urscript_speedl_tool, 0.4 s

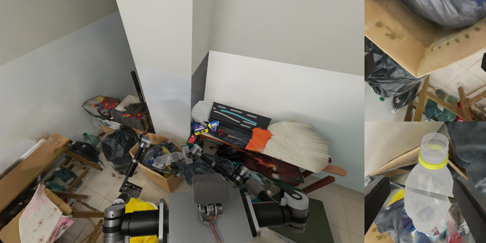R -20 1216 628, -18 86 48, 25 52 -82, 46. L -392 1161 659, -24 94 25, 10 28 -95, 81. Camera 1476, -2 77 63, 100 3 0

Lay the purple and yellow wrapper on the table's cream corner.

speedl(in_tool([-0.005, -0.016, -0.057, 0.00, 0.01, -0.01]), a=5) # right
rq_move(112) # right
speedl(in_tool([0.000, 0.000, 0.000, 0.00, 0.00, 0.00]), a=5) # left
rq_move(0) # left
